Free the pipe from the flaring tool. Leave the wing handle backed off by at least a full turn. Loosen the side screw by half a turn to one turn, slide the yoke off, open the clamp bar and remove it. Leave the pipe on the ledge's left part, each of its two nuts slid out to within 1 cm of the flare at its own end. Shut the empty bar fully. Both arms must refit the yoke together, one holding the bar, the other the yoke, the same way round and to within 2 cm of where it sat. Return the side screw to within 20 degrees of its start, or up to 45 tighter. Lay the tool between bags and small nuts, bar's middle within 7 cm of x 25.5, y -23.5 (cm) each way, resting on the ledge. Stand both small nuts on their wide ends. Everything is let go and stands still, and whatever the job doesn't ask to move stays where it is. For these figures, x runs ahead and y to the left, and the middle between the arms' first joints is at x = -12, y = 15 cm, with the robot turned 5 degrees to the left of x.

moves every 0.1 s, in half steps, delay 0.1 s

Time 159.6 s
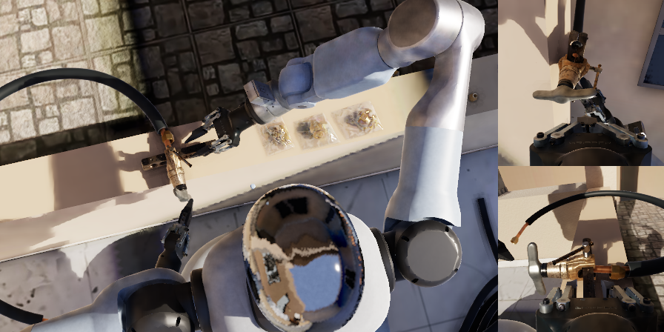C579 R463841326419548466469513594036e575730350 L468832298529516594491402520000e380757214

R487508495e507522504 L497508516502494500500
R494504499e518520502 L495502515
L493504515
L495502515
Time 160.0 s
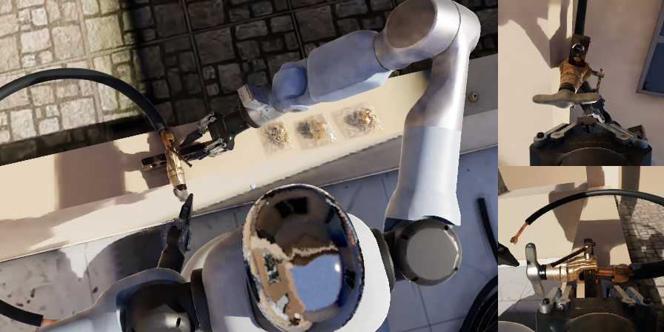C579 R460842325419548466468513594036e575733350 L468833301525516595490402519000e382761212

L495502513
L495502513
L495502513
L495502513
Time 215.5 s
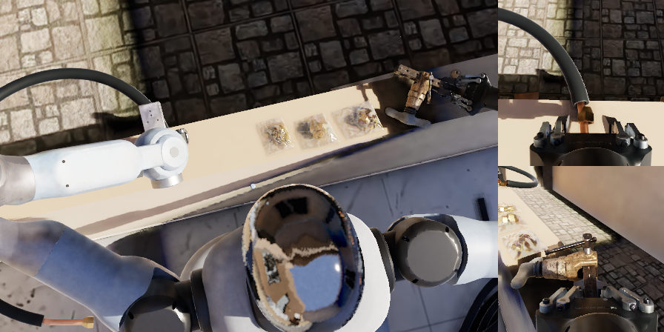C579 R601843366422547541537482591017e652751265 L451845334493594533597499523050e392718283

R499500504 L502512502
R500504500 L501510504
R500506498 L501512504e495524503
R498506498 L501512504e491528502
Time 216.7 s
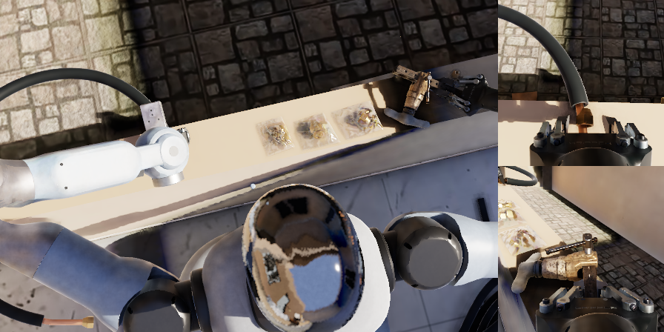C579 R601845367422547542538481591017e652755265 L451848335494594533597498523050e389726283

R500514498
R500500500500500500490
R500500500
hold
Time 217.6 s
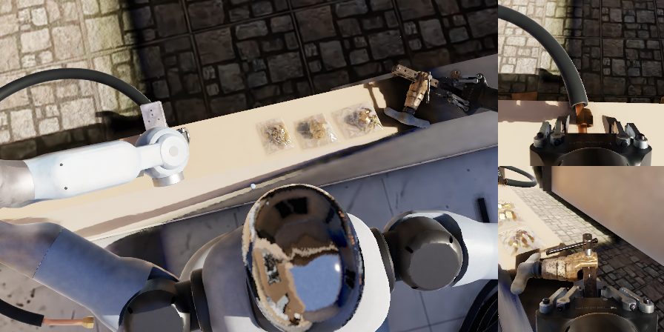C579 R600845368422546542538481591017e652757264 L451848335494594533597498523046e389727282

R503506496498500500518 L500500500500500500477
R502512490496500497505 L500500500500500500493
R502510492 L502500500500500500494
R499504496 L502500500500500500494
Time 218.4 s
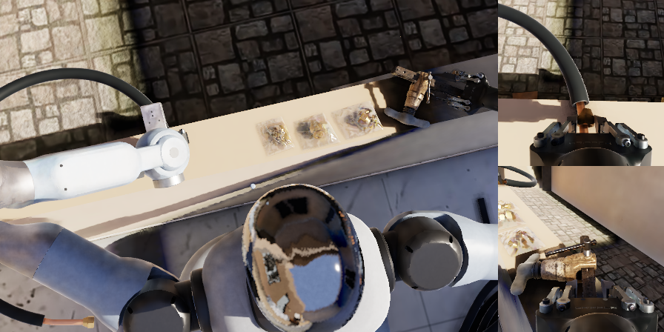C579 R602844367422546542538481591036e652758262 L452847334494594533597499523025e388727282

R522464494 L509490455
R515460499e494518468 L508492461
R510462500e495518473 L507492467
R505464505 L506494471
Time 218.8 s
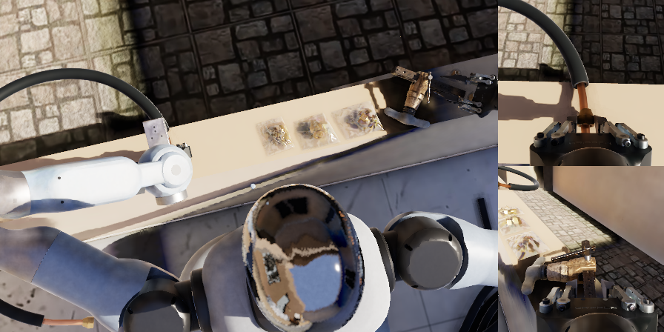C579 R605838364422547542538482591036e651760256 L453846326494594533597498523025e387727280

R503478507 L502496482e492512490
R502484502 L500498492e493514493
R504484499
R504482501
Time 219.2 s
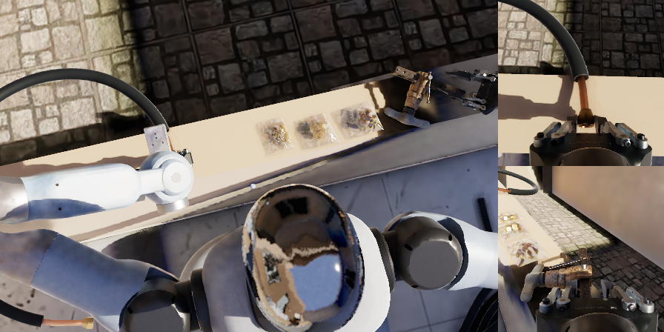C579 R606834365422546542538481591036e650761253 L454845323494594533597498523025e386728278

R504486503
R502486502
R502486500
R504486501
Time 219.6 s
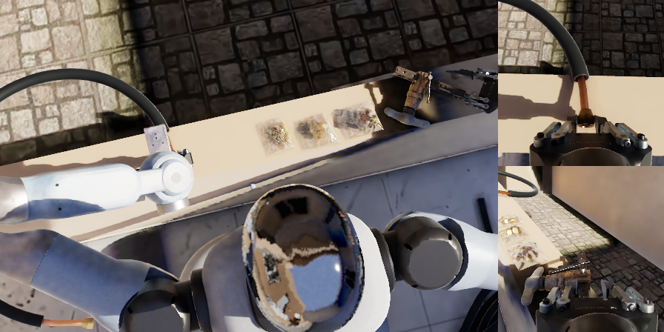C579 R606831365422546542538481591036e650761252 L454845323494594533597498523025e386728278

R504490501
R502496502
hold
hold
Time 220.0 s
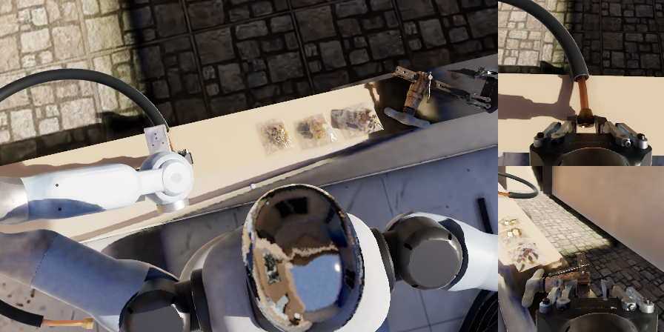C579 R606830364422546542538481591036e650761251 L454845323494594533597499523025e386728278

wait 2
L500500500500500500526
L500500500500500500525
L502500500500500500520
L502500500500500500506
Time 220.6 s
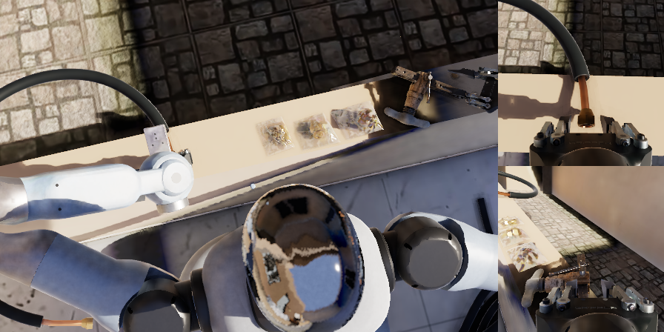C579 R606830364422546542538481591036e650761251 L454845323493594532597499524046e386728278

hold
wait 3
L498480510
L496460520
L492446531
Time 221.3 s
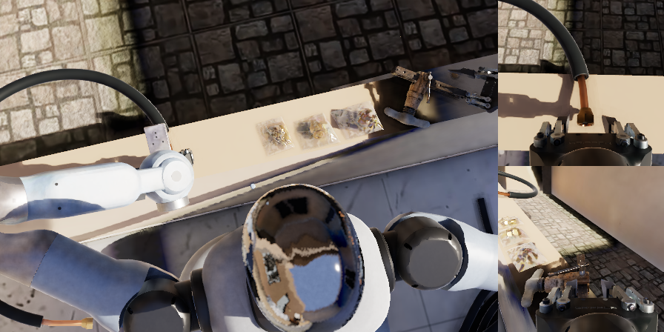C579 R606830365422546542538481591036e650761251 L454843323493595531597499523049e386727277

L492446531
L492446531
L491446533e489496471
L491466523e490506480
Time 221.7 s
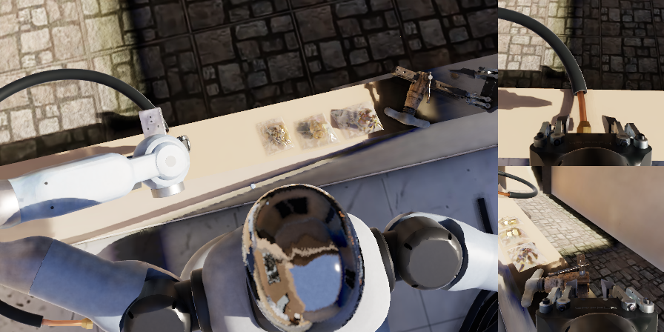C579 R606830365422546542538481591036e650761251 L453833328493595531597499523049e385723273

L498486512
hold
hold
hold
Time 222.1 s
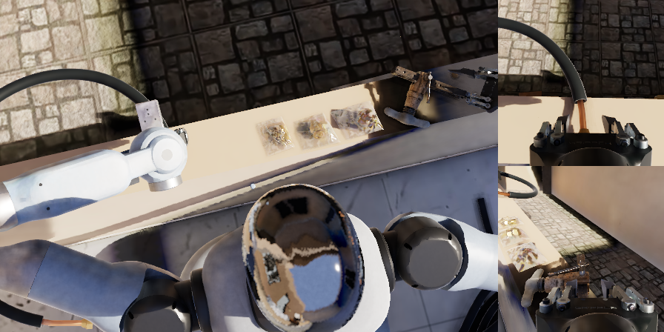C579 R606830365422546542538481591036e650761251 L452830330493594533597499523049e384723271

hold
hold
hold
hold
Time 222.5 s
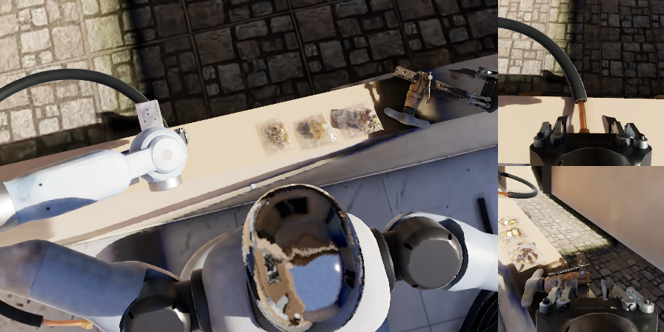C579 R606830365422546542538481591036e650761251 L452830330493594533597499523049e384723271

hold
hold
hold
hold
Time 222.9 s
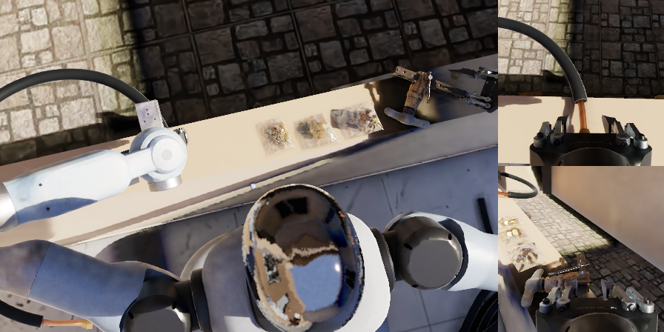C579 R606830365422546542538481591036e650761251 L452830330493594533597499524049e384724271

hold
hold
hold
hold
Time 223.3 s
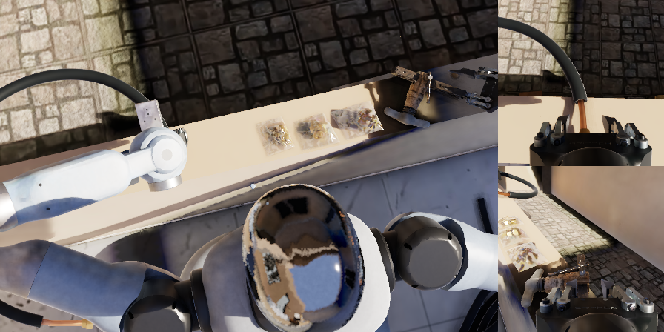C579 R606830365422546542538481591036e650761251 L452830330493594533597499524049e384724271

done
